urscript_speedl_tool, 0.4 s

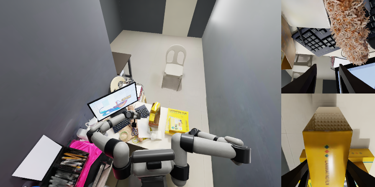R 345 1068 317, 1 100 5, -97 -1 26, 48. L -64 1047 564, 7 88 46, -99 1 14, 31. Camera 1231, -2 77 63, 100 2 0

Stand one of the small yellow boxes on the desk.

speedl(in_tool([-0.003, -0.001, 0.038, 0.00, -0.01, 0.01]), a=5) # right
rq_move(86) # right
speedl(in_tool([0.000, 0.000, 0.000, 0.00, 0.00, 0.00]), a=5) # left
rq_move(165) # left
